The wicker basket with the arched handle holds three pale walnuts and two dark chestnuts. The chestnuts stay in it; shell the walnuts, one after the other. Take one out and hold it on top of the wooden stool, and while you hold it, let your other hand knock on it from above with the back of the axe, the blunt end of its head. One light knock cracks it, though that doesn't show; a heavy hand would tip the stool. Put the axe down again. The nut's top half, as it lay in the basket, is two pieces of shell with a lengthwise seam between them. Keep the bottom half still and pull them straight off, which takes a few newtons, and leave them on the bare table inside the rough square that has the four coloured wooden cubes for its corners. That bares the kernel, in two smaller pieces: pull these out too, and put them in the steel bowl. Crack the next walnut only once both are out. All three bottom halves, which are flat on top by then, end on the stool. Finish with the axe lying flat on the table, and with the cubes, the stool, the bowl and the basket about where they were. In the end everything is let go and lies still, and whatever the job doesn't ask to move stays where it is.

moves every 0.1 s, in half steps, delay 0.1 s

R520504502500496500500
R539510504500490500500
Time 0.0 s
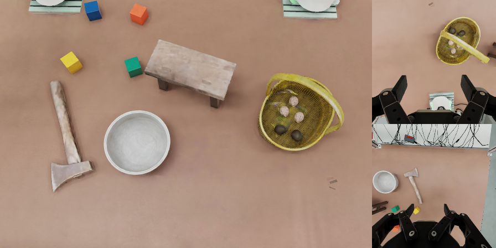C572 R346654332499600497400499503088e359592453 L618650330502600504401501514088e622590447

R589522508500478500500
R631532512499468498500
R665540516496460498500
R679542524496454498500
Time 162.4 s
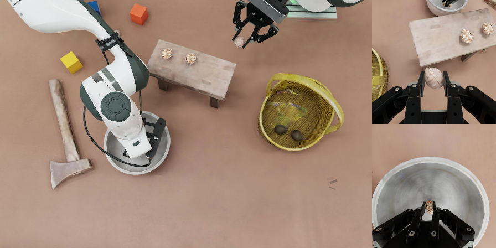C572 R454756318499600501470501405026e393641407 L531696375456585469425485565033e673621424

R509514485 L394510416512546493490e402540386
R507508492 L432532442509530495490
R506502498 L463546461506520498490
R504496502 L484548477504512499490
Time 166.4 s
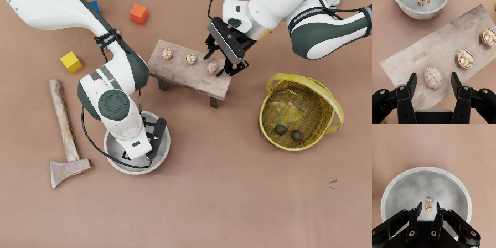C572 R455747314500600500471499404047e392638408 L514707363454588486443483581060e656629404

R409412530505542496540 L499458498494494502500
R372442542505560496539 L499456498485486507500
R344466549505572496525 L502460499475474510500
R330490548500580497512 L506476501463464517500
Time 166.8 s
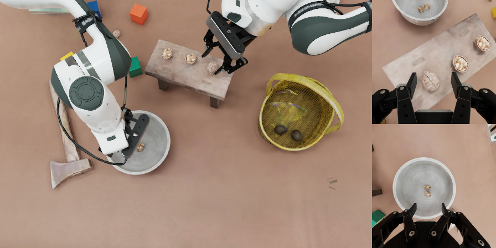C572 R442734316499600501454500411082e385625413 L512702362452586482442484580060e656627405

R329504546497582497500 L509492508458460518500
R384506538496560498500 L515504516467468514500
R388516534496560498500 L517512515464466513500
R387524529495564497500 L515510509460462517500
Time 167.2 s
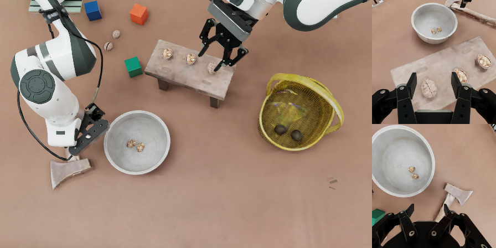C572 R417734322498600502427500432088e377614419 L510699362449574457430493571060e653619410

R382536523495566494500 L515506506454456522500
R377542520495564494500 L513508507450452525500
R402534513495550494500 L510510512450454525500
R431522504493540495500 L506512513450458525500
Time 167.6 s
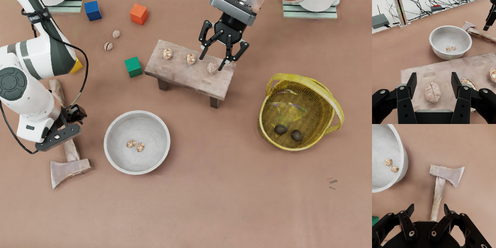C572 R398740327498600503411499455088e373610422 L512699360455554429416500554060e646612414

R470506498493526495500 L506516513458466521500
R497496493493518495500 L508524507467474516500
R508490488493512495500 L511530501479484509500
R510488487493510495500 L516534495488490504500
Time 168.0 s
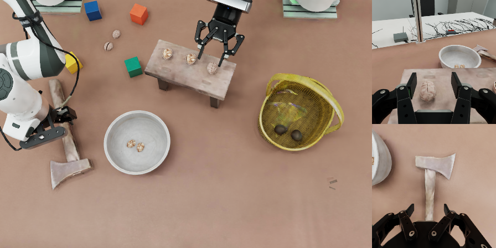C572 R391743329498600503407499464088e370609422 L511700362464533413408500538060e634609412

R510490487493510495500 L519536492496496501500
R510492487493510495500 L521538491
R507492489495508497500 L518534493
R502496493496504498500 L516532497
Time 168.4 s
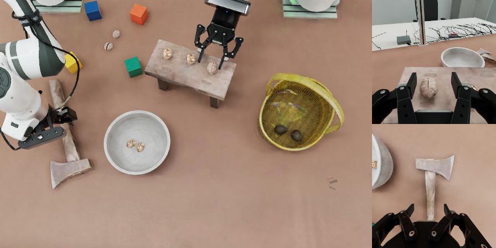C572 R392743328500600501406500467088e370609423 L512704361466529411407500536060e628609412

R500498497 L511524501
L508518504e497506493
L508516504e499506493
L510516502
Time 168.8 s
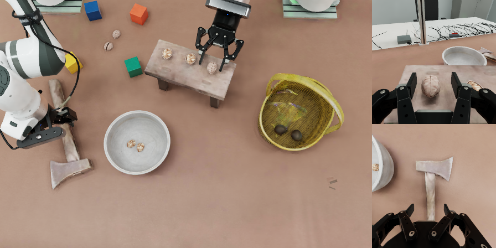C572 R392742327500600500405500468088e371609423 L512705361466529411407500536060e627609411

L511518504
L509516505
L508514507
L504508505
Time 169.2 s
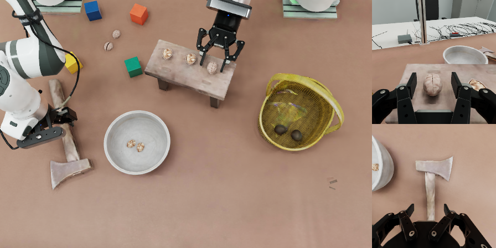C572 R392742327500600500405500468088e371609423 L513706361466529411407500536060e627609411

L501504504
hold
hold
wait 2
R500512500 L502500499500498500488
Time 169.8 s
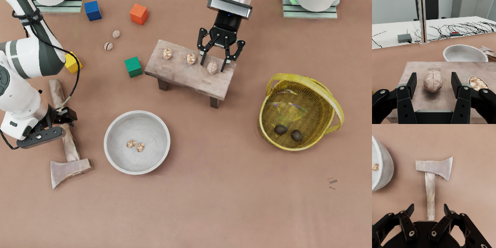C572 R392742327500600500405500468088e371609423 L514707362466529411407500536060e627609411

R498522501 L505500496500500500488
R497546503 L503502497500500500483
R497568503 L503504497500500500494
R497582500 L503504497502500499490e513514484
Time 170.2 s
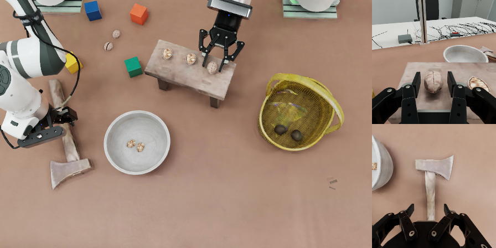C572 R392744328500600500405500468088e371609423 L514707361466529410407500535045e627610411

R497588497 L502504499e515516483
R499580493 L502506499503500500493
R500568490 L502508499
R501548489 L503512497
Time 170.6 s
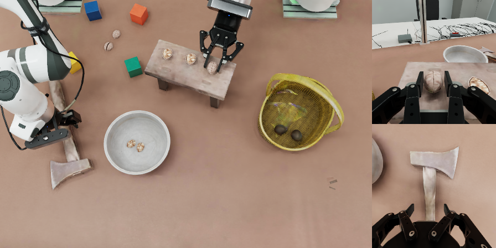C572 R392754329500600500405500468088e372613419 L514707361466529410406499535036e628611410

R501532486 L503512497
R503518485 L503512497
R502512483 L502508499e505516483
R502510483 L500506500e503514487
